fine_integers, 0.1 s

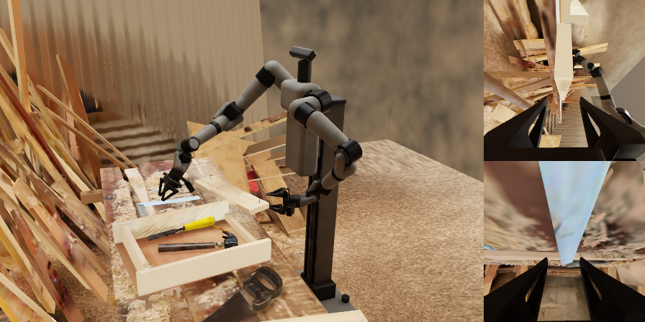R 622 -44 37, 58 2 -81, -5 100 -1, 52. L 192 112 14, 92 -39 0, 0 0 100, 55. Camera 927 1757 852, -33 -88 -34, -94 35 0
62184,-4355,3699,-712,25193,85,5176,19171,11181,1358,13700,9033,9066,5502

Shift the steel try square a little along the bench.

61965,-3628,3413,-731,25217,260,5284,19185,11189,1352,13703,9039,9058,5636
